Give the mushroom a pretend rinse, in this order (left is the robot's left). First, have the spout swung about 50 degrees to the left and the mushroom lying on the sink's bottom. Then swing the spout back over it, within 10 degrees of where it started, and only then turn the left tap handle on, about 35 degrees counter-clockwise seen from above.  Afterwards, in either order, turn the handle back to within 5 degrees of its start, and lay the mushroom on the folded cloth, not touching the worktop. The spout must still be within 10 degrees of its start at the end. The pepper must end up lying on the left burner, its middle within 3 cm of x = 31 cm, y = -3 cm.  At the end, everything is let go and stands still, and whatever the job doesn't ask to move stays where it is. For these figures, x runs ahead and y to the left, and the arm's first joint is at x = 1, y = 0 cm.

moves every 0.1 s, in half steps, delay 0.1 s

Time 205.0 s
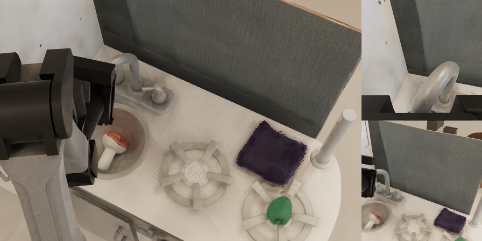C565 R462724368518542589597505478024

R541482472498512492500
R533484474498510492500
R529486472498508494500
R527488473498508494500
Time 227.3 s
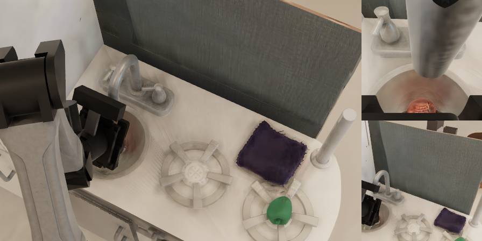C565 R464751352536568564588497453038

R500498500500500500489
R500498500500500500489
R500498500500500500489
R500478496504502500490
R500458492508502498490
R501424486512500495490
R505394488518498493490
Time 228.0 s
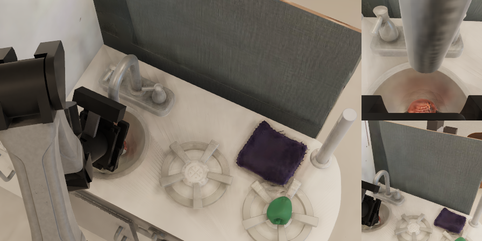C565 R464749350536568564588497453036

R521386481518496491490
R537392478516496491490
R561416473508496492490
R575438472504496494490
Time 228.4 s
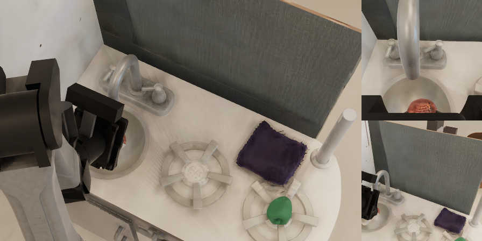C565 R467733347536561570589500455036

R569460474500494496490
R563474479498490496490
R563480489500488498490
R568478494502488498490
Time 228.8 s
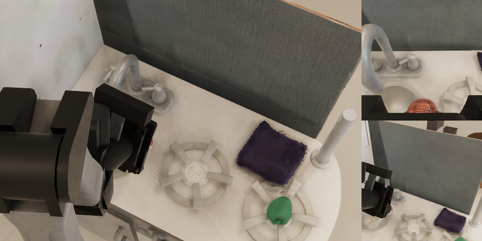C565 R480726343539560570587500452036

R572482500502490498490
R571482508504488498490
R575484518504488498490
R551482525506488496490
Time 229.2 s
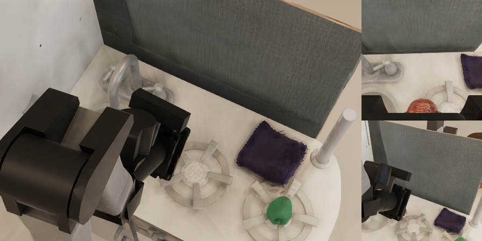C565 R493726340540562568586500450035

R551488525504490496490
R557498515500492498490
R575500514500494500490
R563496511
